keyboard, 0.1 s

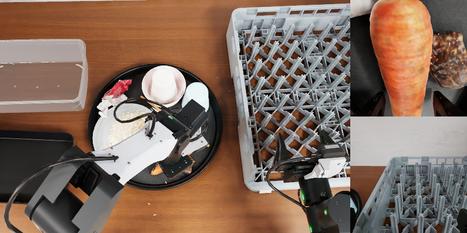R 274 705 226, -9 6 99, 100 4 9, 94. L -13 865 209, -1 100 0, 57 0 -82, 44. Camera 888, 0 93 36, 100 0 0

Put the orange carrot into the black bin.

-
